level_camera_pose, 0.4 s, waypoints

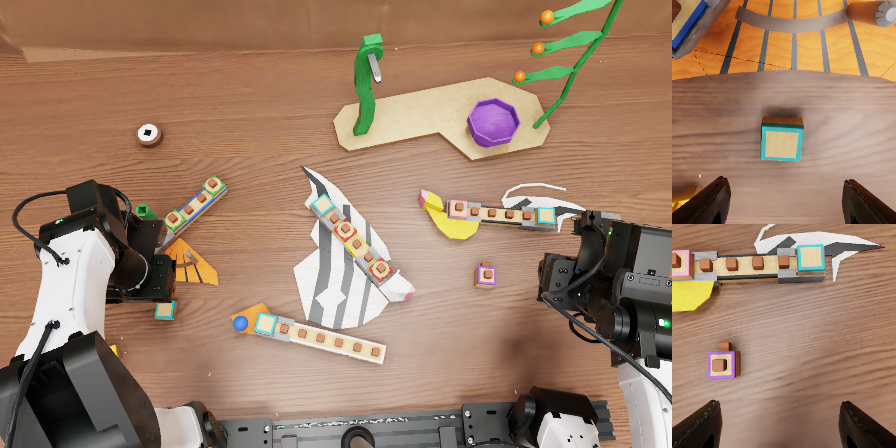R 330 712 187, 6 87 48, 99 0 -13, 58. L -300 805 177, 1 100 -6, 100 -1 2, 56. Camera 888, 0 94 34, 100 0 0
R583678297506587548599500487058 L425701294501600494600499502056

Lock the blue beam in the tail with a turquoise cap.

R583678297506587548599500487057 L425707292500600496600500494056
